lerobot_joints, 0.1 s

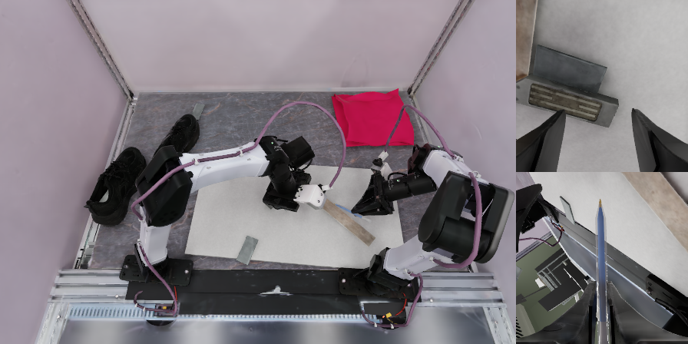R joints -20 90 52 -74 -46 -16, 172 -247 116, -2 77 -64, -22 -63 -75, 9. L joints -55 114 89 -52 14 54, 213 -44 78, -9 -32 -94, -93 36 -3, 60. Camera -139 -13 851, 49 5 -87, 6 -100 -3
{"right_j1.pos": -19.8, "right_j2.pos": 90.1, "right_j3.pos": 52.2, "right_j4.pos": -74.2, "right_j5.pos": -45.8, "right_j6.pos": -16.3, "right_grip.pos": 11, "left_j1.pos": -55.2, "left_j2.pos": 113.8, "left_j3.pos": 89.2, "left_j4.pos": -51.6, "left_j5.pos": 14.5, "left_j6.pos": 53.9, "left_grip.pos": 74}

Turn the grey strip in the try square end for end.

{"right_j1.pos": -19.8, "right_j2.pos": 90.1, "right_j3.pos": 52.2, "right_j4.pos": -74.2, "right_j5.pos": -45.8, "right_j6.pos": -16.3, "right_grip.pos": 0, "left_j1.pos": -56.7, "left_j2.pos": 115.9, "left_j3.pos": 87.6, "left_j4.pos": -52.6, "left_j5.pos": 15.9, "left_j6.pos": 66.3, "left_grip.pos": 74}
